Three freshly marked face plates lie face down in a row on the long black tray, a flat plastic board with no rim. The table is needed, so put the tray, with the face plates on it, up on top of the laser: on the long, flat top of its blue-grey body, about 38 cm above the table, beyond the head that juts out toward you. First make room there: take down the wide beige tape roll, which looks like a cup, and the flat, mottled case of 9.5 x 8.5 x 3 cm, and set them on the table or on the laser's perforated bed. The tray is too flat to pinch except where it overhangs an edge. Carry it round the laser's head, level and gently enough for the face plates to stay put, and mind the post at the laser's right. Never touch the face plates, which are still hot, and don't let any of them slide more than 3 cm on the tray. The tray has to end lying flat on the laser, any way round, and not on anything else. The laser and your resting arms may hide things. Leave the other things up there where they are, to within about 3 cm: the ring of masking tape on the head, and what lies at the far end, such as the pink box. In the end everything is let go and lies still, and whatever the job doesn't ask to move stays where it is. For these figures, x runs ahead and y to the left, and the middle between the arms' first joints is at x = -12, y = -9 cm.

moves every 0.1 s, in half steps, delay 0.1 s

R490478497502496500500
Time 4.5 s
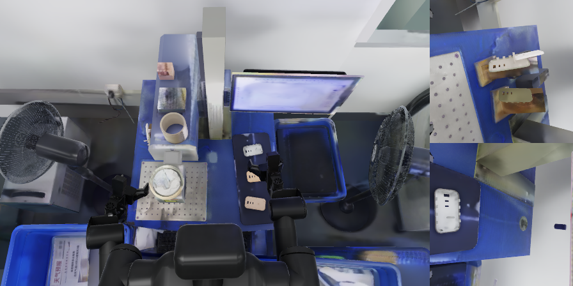C569 R548811352485558580599502517107e563777225 L415812329524558578595502470107e418769203

R483456492506492503500
R465414486511484505500e543492491
R456390479513478506500e555488496
R452368479518474504500
R446364476517474506500
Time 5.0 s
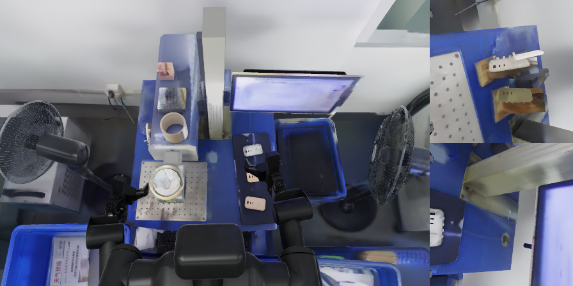C569 R540793348472551582595505529107e569776225 L415812329524558578595502470107e418769203

R448360476517476506500
R448356478520476504500
R448356478520474504500e526496559
R448356478519474506500e520494577
R449358484520476504500
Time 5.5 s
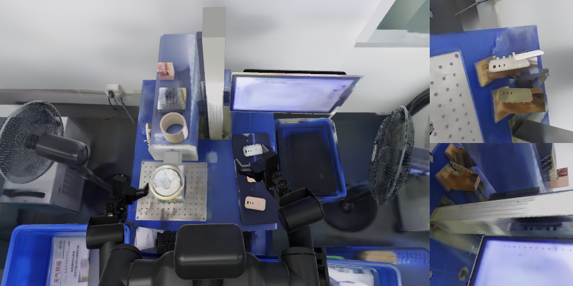C569 R526760341451538578586505552107e574775234 L415812329524558578595502470107e418769203

R439360485518478504500
R415372491514480504500
R396382499512482501500e498446661
R378414511502486496500e490430666
R352424514497488492500e455418670
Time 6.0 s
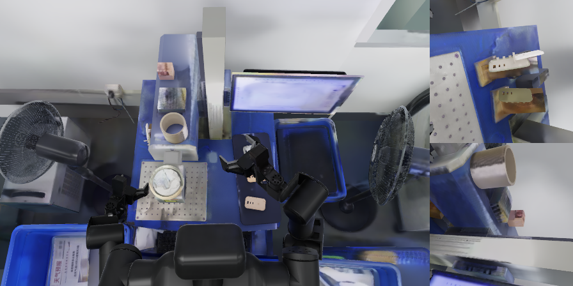C569 R508734339438529573576501565107e570771261 L415812329524558578595502470107e418769203

R329434515493488489500e436410662
R315444516491488489500e425404647
R346462511491490487500e444414610
R399482501495492489500
R463492504
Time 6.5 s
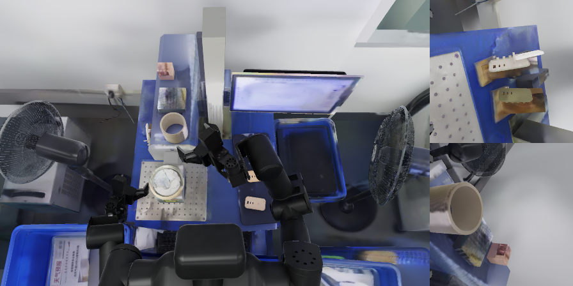C569 R476723342435537567572500569107e560755289 L415812329524558578595502470107e418769203

R486496498e503490508
Re512494503
hold
hold
hold
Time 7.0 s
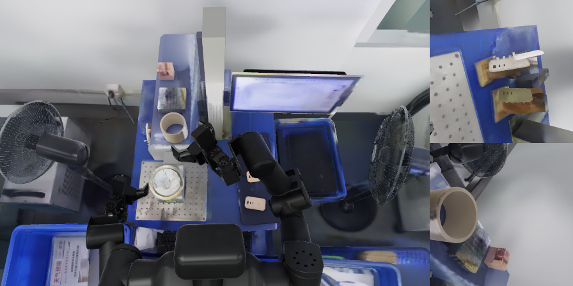C569 R473722343436538566572500570107e559752292 L415812329524558578595502470107e418769203

R489506509
R480514518
R471526527e516492504
R466532530e527484509
R468532537
R466530534
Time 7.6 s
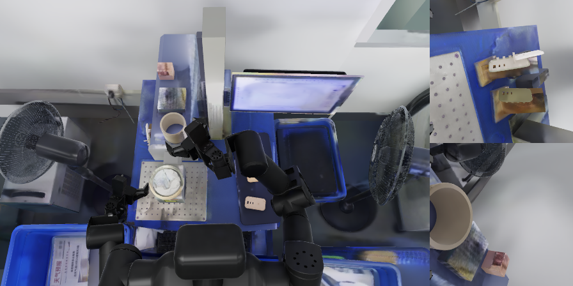C569 R466726348435537566572500570107e560750293 L415812329524558578595502470107e418769203

R471526529e513482511
R473524523e519478514
R490516517500500498460
R497506506500500498460
R502498504500500500460
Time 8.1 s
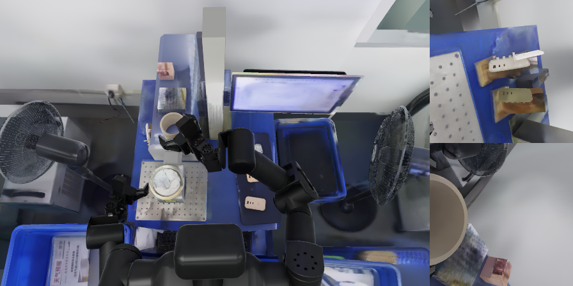C569 R460731354435537566571500570092e562747295 L415812329524558578595502470107e418769203

R502500502500500500460e511490505
R502500502500500500460e512492503
R502500504500500500460
hold
hold
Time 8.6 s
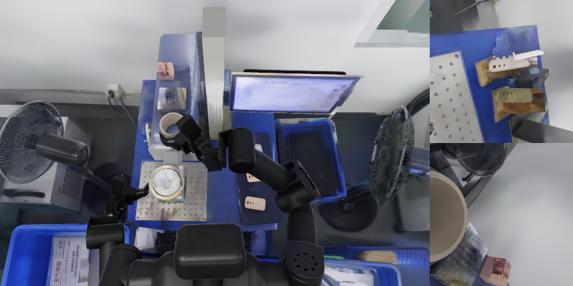C569 R461731354435537566571500570084e563746296 L415812329524558578595502470107e418769203

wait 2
R504478496
R507454493
R545438493502502500490
R581438495e564464507
R622466503504506500490e602480483
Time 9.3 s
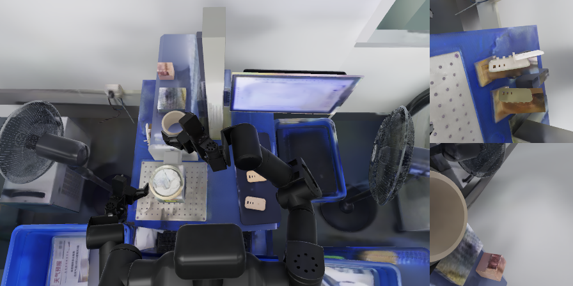C569 R466724352435539565571501571084e566743296 L415812329524558578595502470107e418769203

R642492506504508500490
R647524502500506500490
R645536502500506498490
R620574507500508498490
R596606509500508500490
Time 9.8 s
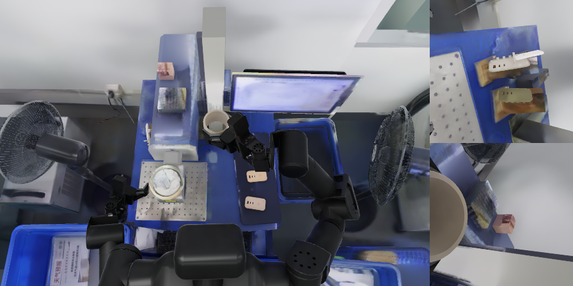C569 R500725354438537569574500567084e592743283 L415812329524558578595502470107e418769203

R550640504496506500490
R520652504496504498490
R494660499496502500490e492556427
R494660503e481552436
R488660503494502501490
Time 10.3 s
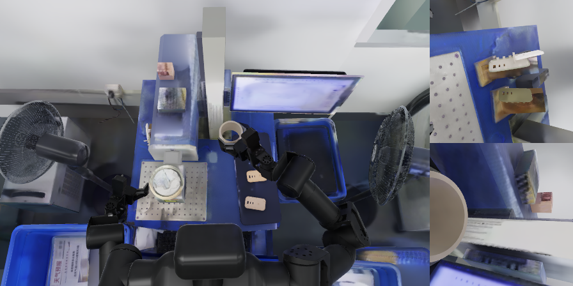C569 R509758357441536573577498563084e599755262 L415812329524558578595502470107e418769203

R489658505494504501490
R479656510494504501490
R472654515
R455642525
R444636534
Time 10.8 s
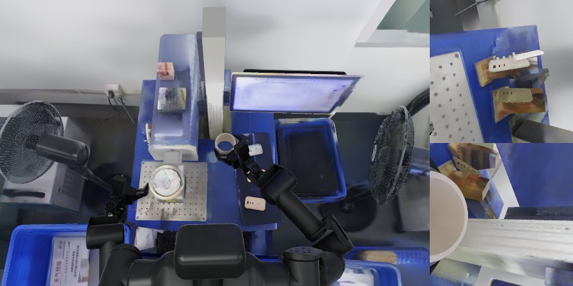C569 R505795362443537574579500561084e590765255 L415812329524558578595502470107e418769203

R442622536
R450616535e405528526
R474590519e432518517
R491564505
R502538502
